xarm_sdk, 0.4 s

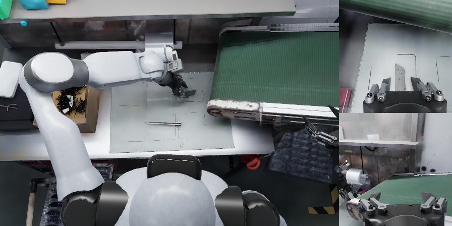R 302 -435 323, 88 39 -27, 41 -91 3, 90. L 493 -57 25, 9 -49 -87, -99 -17 0, 45. Camera -18 10 1116, 35 0 -94, 4 -100 1
right.set_servo_cartesian([301.8, -435.4, 323.1, 174.0, -74.1, 30.1])
right.set_gripper_position(850)
left.set_servo_cartesian([493.3, -57.3, 25.3, -179.8, -29.9, -80.3])
left.set_gripper_position(425)

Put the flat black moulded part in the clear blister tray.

left.set_servo_cartesian([494.5, -60.8, 14.8, -179.8, -30.0, -80.3])
left.set_gripper_position(435)
